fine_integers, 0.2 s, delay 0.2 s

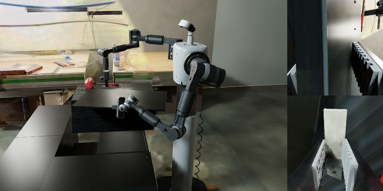R 620 -379 351, 1 1 -100, 1 -100 -1, 17. L 527 39 309, 15 -93 -34, -8 -36 93, 34. Camera 534 1775 1031, -10 -93 -34, -99 11 0
62004,-37944,35133,-31352,-170,-85,1739,52659,3899,30855,19261,213,2042,3372

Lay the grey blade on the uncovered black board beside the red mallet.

62756,-40753,34930,-31369,31,-53,1170,52654,3889,30852,19259,217,2021,0
